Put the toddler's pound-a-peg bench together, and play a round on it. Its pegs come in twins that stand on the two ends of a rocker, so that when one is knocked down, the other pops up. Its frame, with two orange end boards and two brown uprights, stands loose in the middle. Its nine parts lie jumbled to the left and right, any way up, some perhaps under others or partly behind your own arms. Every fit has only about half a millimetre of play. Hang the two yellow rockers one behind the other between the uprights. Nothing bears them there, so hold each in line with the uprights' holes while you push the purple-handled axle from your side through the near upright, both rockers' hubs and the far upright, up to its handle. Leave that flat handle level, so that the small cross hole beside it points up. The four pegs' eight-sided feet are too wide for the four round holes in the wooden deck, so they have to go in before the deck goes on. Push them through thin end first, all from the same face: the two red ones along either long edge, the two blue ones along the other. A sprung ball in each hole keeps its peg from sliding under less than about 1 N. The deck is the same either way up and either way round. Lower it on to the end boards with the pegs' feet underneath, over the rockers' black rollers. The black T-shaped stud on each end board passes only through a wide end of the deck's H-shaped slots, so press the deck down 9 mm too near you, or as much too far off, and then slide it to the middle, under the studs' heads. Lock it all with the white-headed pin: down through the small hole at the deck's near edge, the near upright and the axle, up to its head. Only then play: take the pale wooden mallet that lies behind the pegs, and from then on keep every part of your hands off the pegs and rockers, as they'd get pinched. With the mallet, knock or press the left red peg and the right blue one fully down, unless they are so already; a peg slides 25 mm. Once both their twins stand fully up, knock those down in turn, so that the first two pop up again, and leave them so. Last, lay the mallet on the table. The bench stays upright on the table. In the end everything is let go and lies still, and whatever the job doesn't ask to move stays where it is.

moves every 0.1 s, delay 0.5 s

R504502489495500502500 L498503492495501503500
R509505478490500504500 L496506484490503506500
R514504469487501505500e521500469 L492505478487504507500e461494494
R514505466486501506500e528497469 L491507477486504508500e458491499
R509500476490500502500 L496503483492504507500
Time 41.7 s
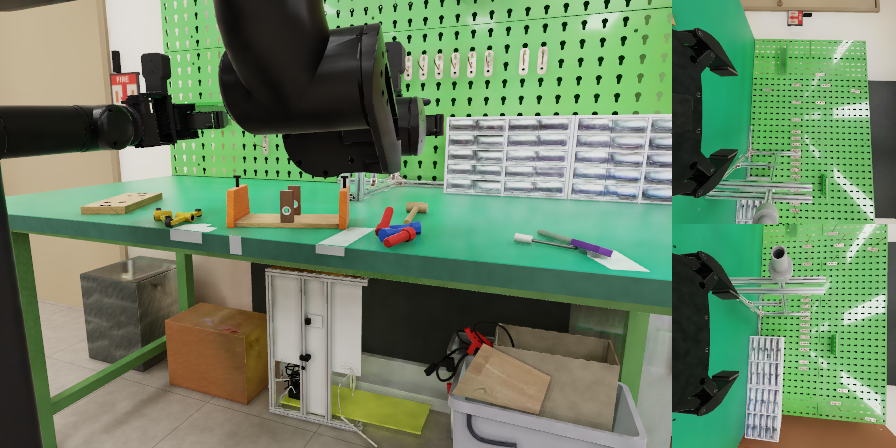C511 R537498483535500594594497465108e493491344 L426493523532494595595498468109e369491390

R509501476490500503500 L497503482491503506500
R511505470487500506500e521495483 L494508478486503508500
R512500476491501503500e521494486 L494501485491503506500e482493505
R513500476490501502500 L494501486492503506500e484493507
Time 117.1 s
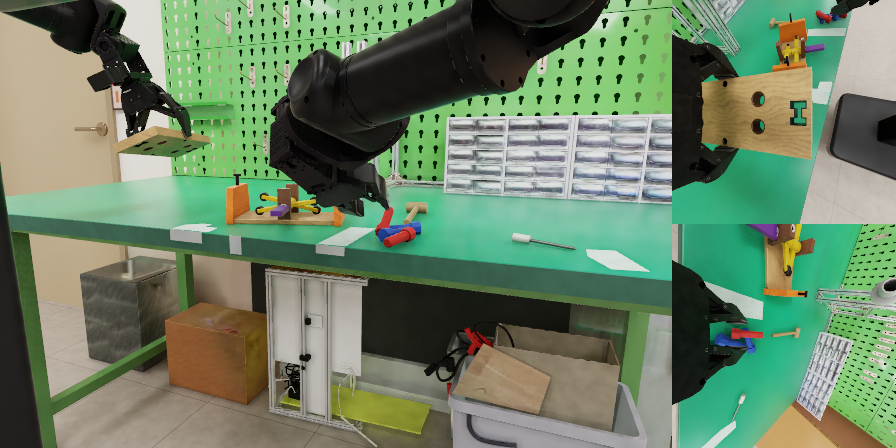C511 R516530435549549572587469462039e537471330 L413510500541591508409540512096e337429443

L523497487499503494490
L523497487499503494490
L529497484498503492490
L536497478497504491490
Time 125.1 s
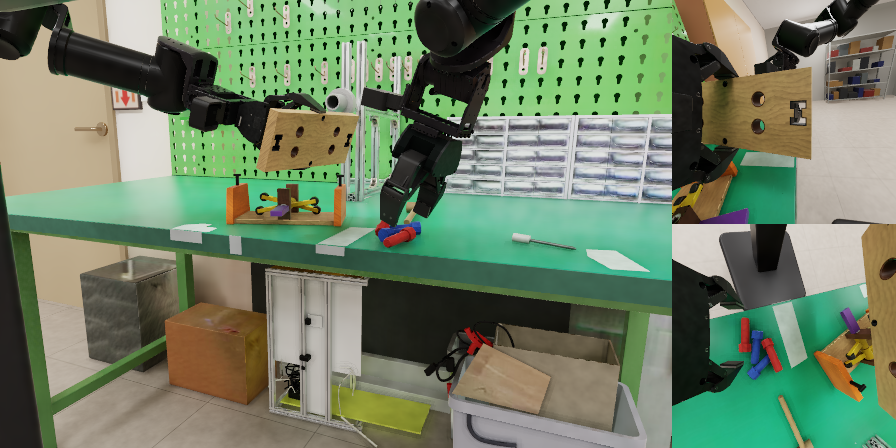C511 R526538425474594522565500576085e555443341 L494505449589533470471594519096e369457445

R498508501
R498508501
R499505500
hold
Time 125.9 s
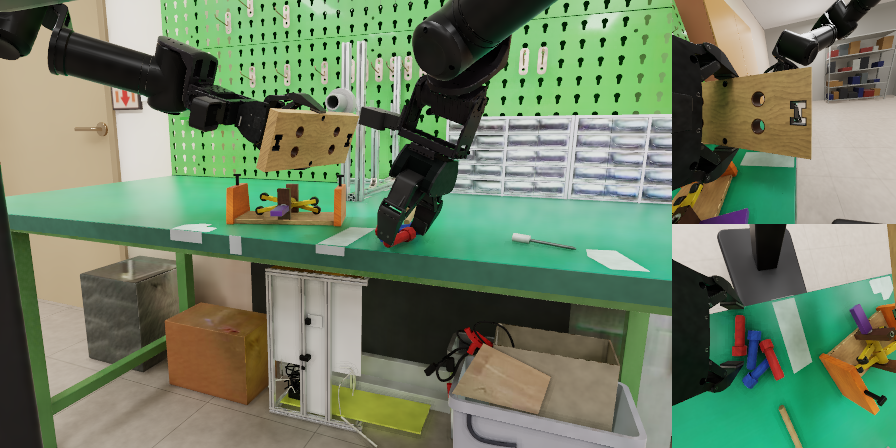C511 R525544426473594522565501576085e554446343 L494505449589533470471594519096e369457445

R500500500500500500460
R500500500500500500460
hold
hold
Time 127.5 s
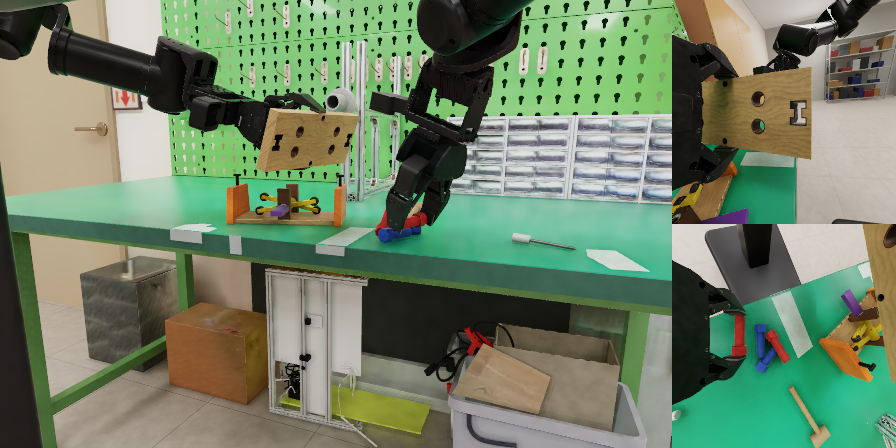C511 R530538426479594528578499563067e555444339 L494505449589533470471594519096e369457445

R521500499502519500490
R522500499502519500490
R519502499501517500490
R518503500501516500490
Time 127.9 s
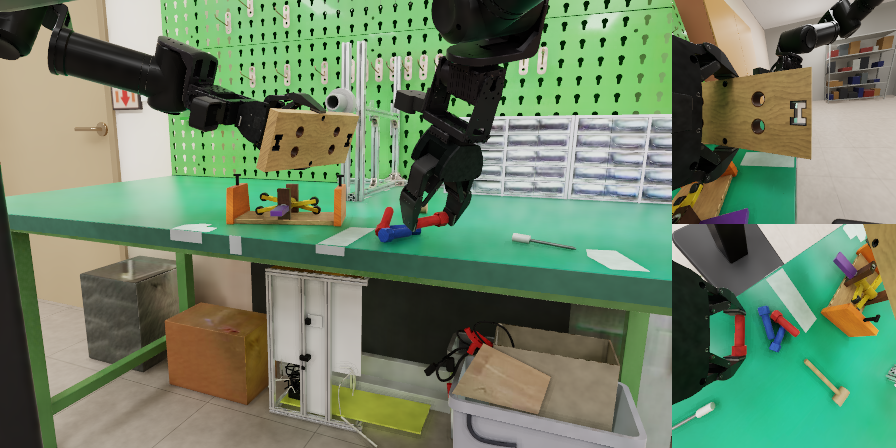C511 R538537426488593535592497540067e555444336 L494505449589533470471594519096e369457445

R510502500501510500490
R504506500500503500490
R501508501
R500509501
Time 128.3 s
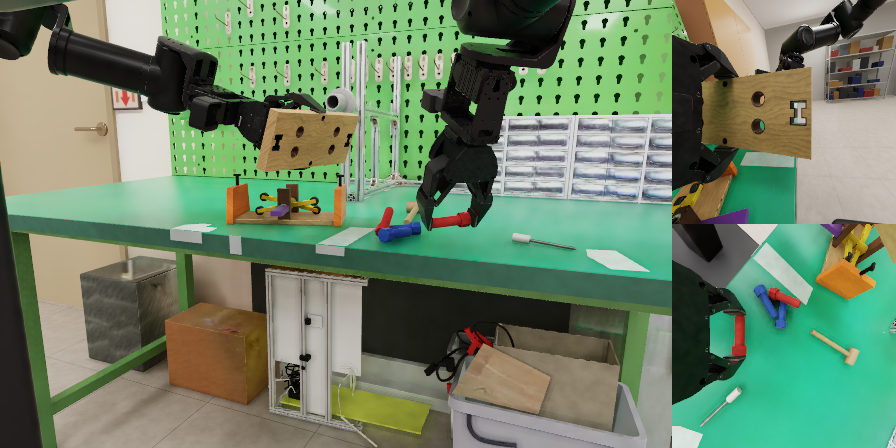C511 R546538426498592539599497514067e555445334 L494505449589533470471594519096e369457445

R499509501e496508499
R499508500e496508499
R498508500500501501490
R500508500
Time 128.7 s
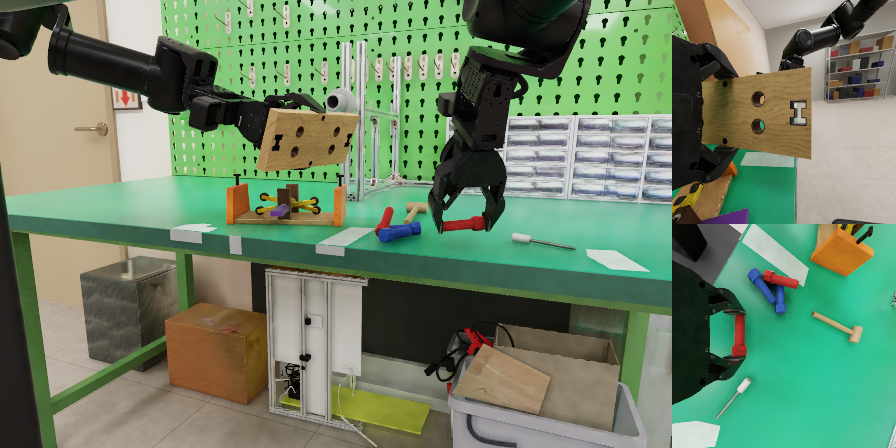C511 R549540425501592539600497506067e554446333 L494505449589533470471594519096e369457445

R500504501
hold
hold
hold
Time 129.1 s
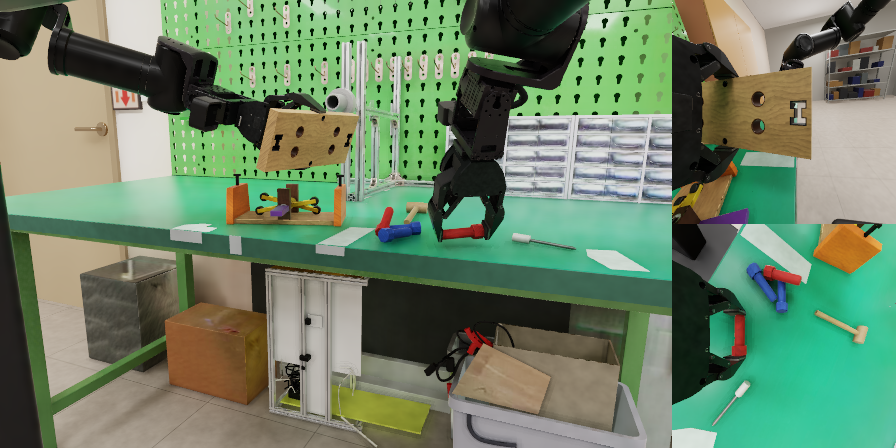C511 R549543425501592539600497505067e553448333 L494505449589533470471594519096e369457445

hold
R499500501500500500514
R500500501500500500514
R500500500500500500512
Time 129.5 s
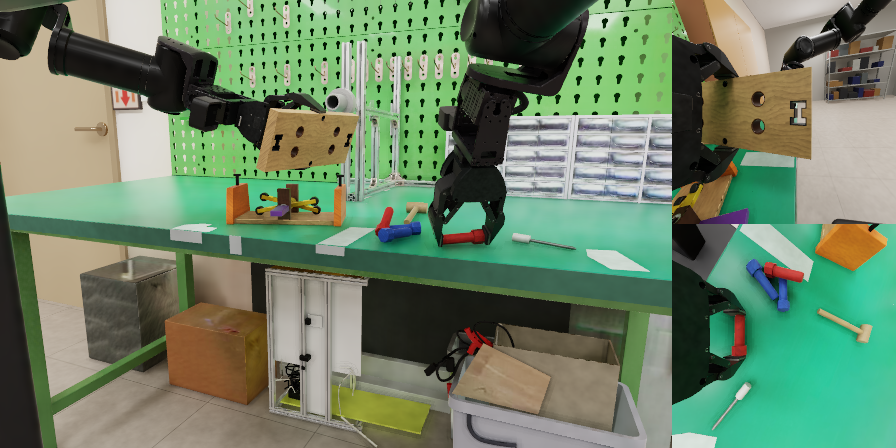C511 R549544425501592539600497505067e553449334 L494505449589533470471594519096e369457445

R501500500500500499505
hold
hold
hold
hold
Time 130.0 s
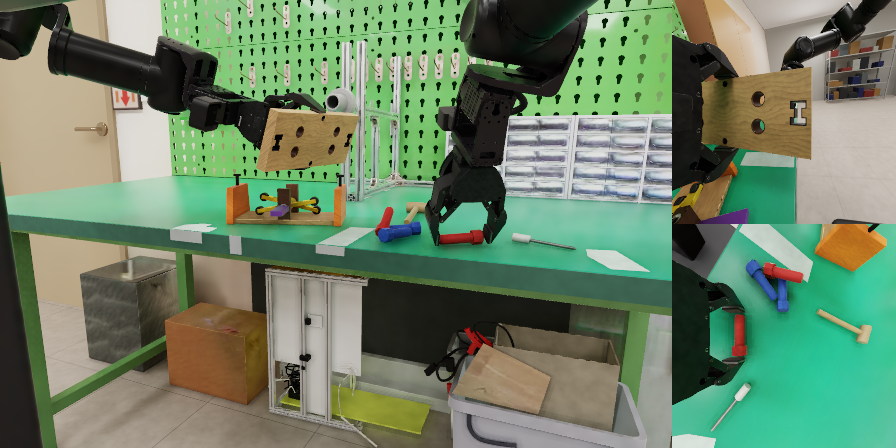C511 R549544426501592539600497505079e553449334 L494505449589533470471594519096e369457445

hold
R500488498
R500475495
R502470495
R503473496
R502485498
R503494500
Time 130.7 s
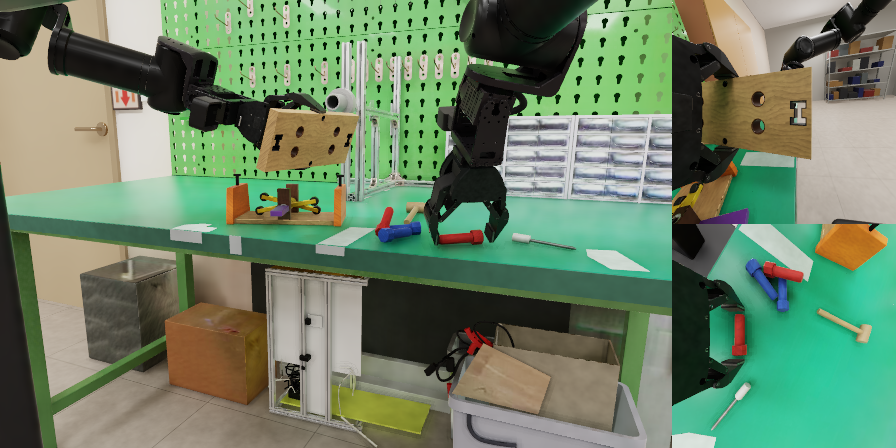C511 R548543425501592539600497505080e553448333 L494505449589533470471594519096e369457445

hold
hold
hold
hold
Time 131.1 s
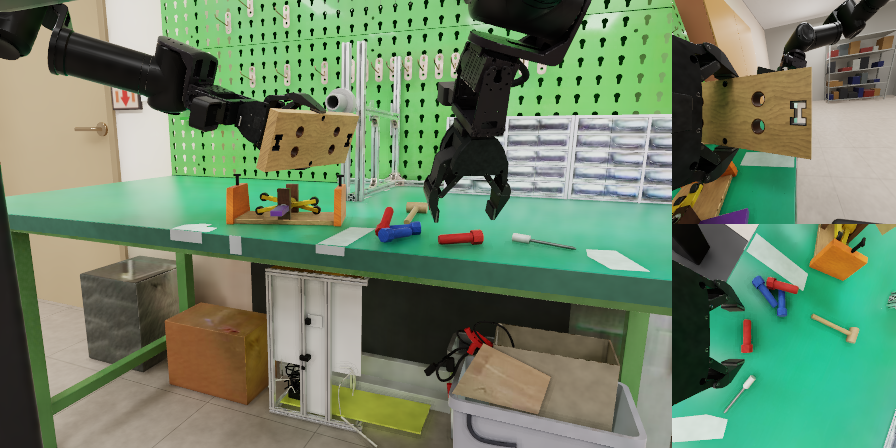C511 R549533424501592539600496505080e555444330 L494505449589533470471594519096e369457445

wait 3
R501499500500495501460
R501499501500489501460
R505499501500484499469
R504500501500482499488
R504499502500482500500
R504500502500482500500
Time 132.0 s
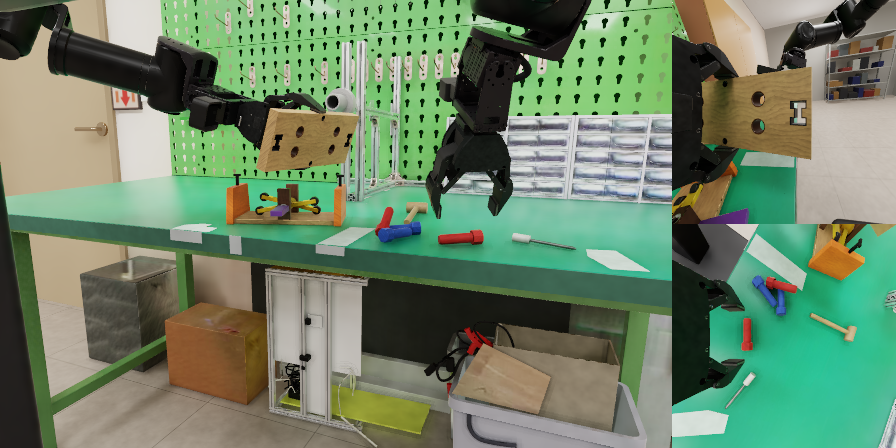C511 R549533423499592539600497508071e555443330 L494505449589533470471594519096e369457445

R506500502500482500500
R506500502499482500500
R507500502499482499500
R505500503500482499500
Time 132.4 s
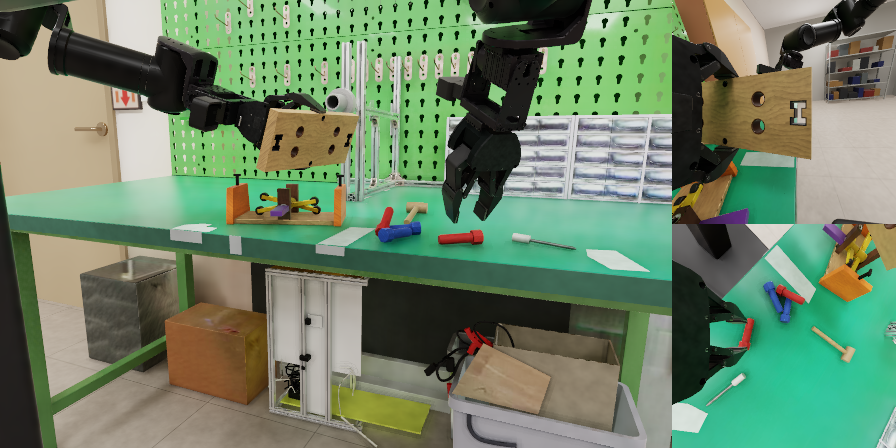C511 R550533424489592537594498533041e556441331 L494505449589533470471594519096e369457445

R504500502500481500500
R505500502500481500500
R506501502500482500500
R505501502500482500500
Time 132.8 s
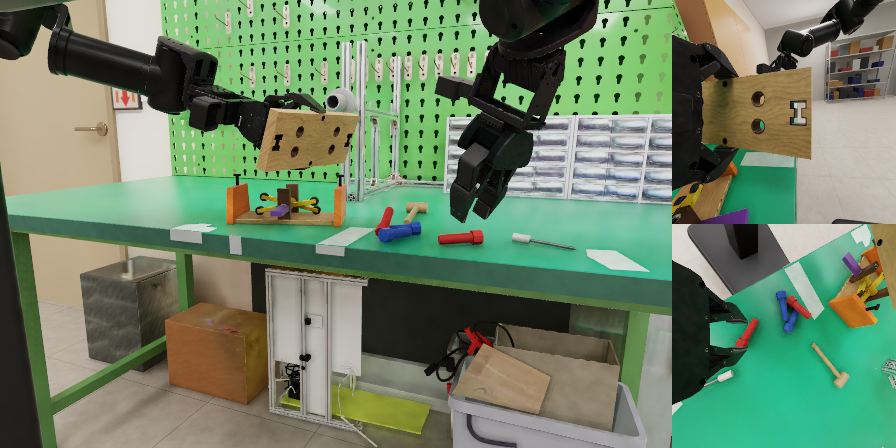C511 R552533424480592532582498558040e556440332 L494505449589533470471594519096e369457445

R505501503500482500500
R505500503500482500500
R505500503500482500500
R505500503500482500500
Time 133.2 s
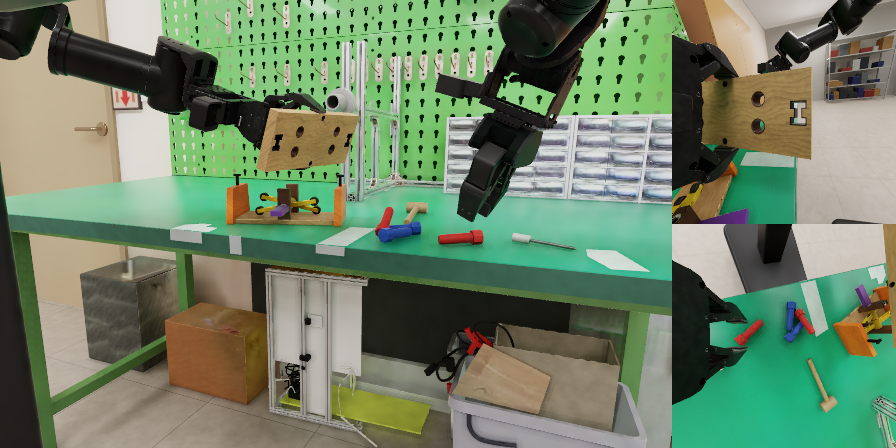C511 R553532425471592525562498578040e556440335 L494505449589533470471594519096e369457445

R505501503500481500500
R505501503500481500500
R505501504499482500500
R505500504499482499500
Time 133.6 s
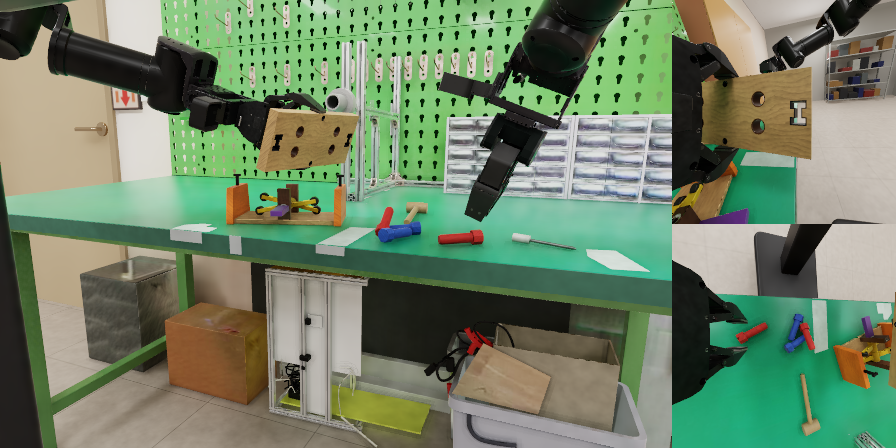C511 R554532425465592516539499592040e555442340 L494505449589533470471594519096e369457445

R504500504500485499500
R503500503500489500500
R502500502500495500500
R501500502
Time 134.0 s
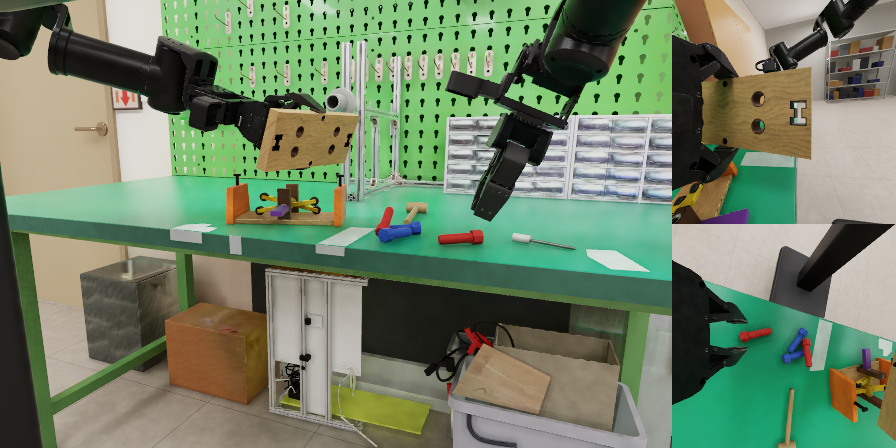C511 R556532425462592504512500599040e553445349 L494505449589533470471594519096e369457445

hold
hold
hold
hold
